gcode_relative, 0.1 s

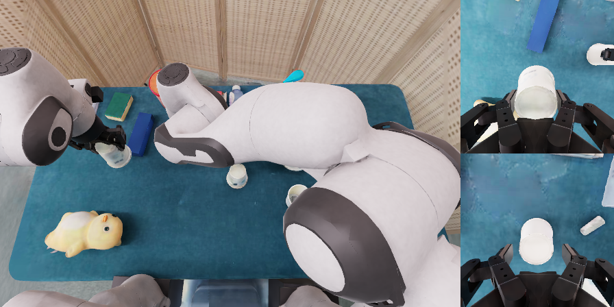R 491 135 100, 0 1 -100, 16 -99 -1, 72. L 391 333 237, 0 0 -100, 21 -98 0, 56. Camera 153 -11 849, 37 2 -93, 6 -100 0

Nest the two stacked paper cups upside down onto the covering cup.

T1 G91 G1 X0.4 Y0.4 Z-2.9 A0.0 B0.0 C0.0 S72.0
